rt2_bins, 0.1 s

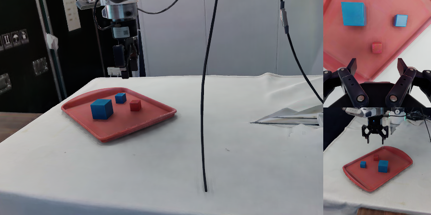R 614 -102 125, 0 0 -100, 1 -100 0, 80. Camera 245 758 382, 29 -88 -38, -96 -27 -10

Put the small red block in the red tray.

1 128 128 128 128 128 128 24
